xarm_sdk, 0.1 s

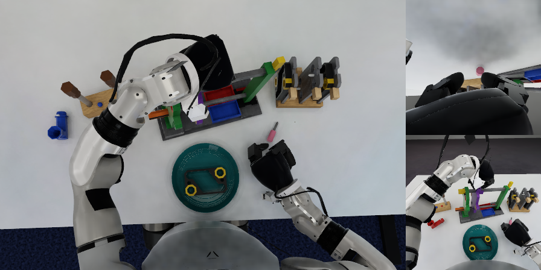R 247 -178 36, 66 -37 -65, 49 87 0, 28, tips -12 63 125, -13 99 122, -48 41 56. L 366 7 216, 28 18 -94, 22 -97 -12, 28, tips 9 58 124, 10 95 131, 47 35 55. Camera 155 15 692, 20 -1 -98, -3 -100 1
right.set_servo_cartesian([246.6, -177.5, 36.1, 179.8, 49.1, 150.6])
right.set_gripper_position(253)
right.move_thumb(-12.5, 63.1, 124.8)
right.move_index(-13.0, 99.2, 122.2)
right.move_middle(-48.2, 40.9, 55.8)
left.set_servo_cartesian([365.6, 7.2, 216.4, -172.5, -18.3, 10.3])
left.set_gripper_position(254)
left.move_thumb(8.7, 58.5, 123.8)
left.move_index(9.9, 94.6, 130.7)
left.move_middle(47.0, 35.1, 55.0)

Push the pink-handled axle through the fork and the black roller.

right.set_servo_cartesian([260.0, -175.7, 30.3, 179.8, 48.5, 150.5])
right.set_gripper_position(310)
right.move_thumb(-12.4, 64.0, 124.7)
right.move_index(-13.0, 99.1, 122.2)
left.set_servo_cartesian([365.5, 7.1, 216.4, -172.5, -18.2, 10.3])
left.set_gripper_position(29)
left.move_index(10.1, 95.1, 130.8)
